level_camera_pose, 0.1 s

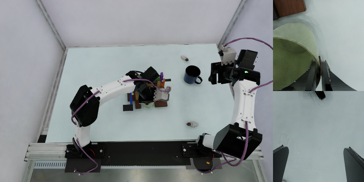R 381 732 496, -12 71 69, 98 0 17, 62. L 40 867 425, 43 90 -6, -18 2 -98, 4. Camera 961, -2 87 50, 100 3 0
R595683374488571569598500517062 L510717356543590494482502402004

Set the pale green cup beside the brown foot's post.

L509719357540591495482502402000
